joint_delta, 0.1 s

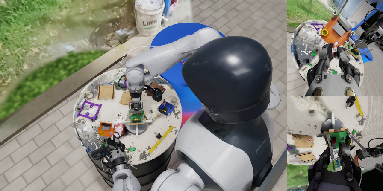R joints 30 -85 -38 -76 -130 -4 -63, 396 20 128, -20 18 -96, -69 67 27, 20. L joints 99 -21 -55 -124 10 4 29, 374 197 122, 87 -47 -13, -33 -77 56, 11. Camera -13 398 1192, 36 -37 -86, -72 -70 0

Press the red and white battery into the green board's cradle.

R547511522498521493456502 L500500500500500500500489
